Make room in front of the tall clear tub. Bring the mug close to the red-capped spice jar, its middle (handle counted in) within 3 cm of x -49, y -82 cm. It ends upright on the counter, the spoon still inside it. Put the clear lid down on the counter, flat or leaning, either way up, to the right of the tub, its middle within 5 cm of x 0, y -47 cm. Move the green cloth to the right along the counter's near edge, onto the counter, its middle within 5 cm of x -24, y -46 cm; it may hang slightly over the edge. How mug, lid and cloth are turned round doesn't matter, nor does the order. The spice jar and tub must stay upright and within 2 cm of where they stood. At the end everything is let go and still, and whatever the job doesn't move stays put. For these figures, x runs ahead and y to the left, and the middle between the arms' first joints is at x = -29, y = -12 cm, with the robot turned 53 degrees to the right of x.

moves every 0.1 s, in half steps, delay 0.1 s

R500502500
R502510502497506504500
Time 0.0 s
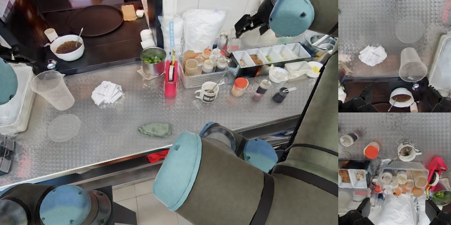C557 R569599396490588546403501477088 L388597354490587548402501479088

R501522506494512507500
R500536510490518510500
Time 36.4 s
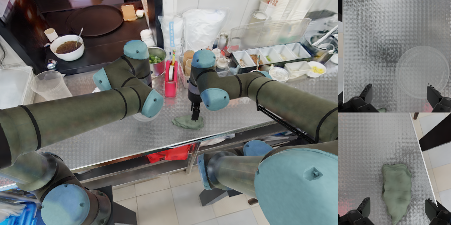C557 R527679364500600499493499400087 L473673368500600500473500596088

hold
hold
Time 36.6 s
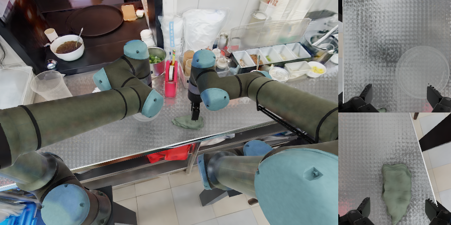C557 R527679364500600499493499400087 L473673368500600500473500596088

hold
hold
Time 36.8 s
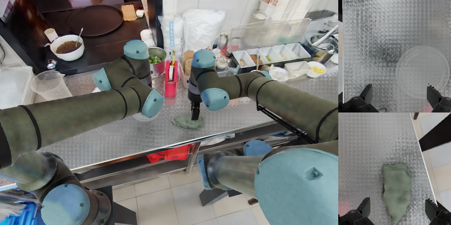C557 R527679364500600499493499400087 L473673368500600500473500596088

hold
hold
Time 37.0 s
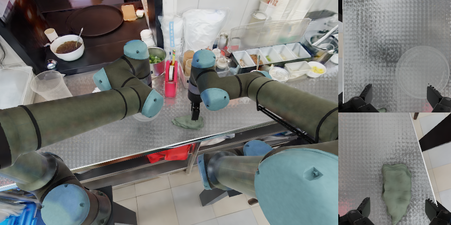C557 R527679364500600499493499400087 L473673368500600500473500596088

done
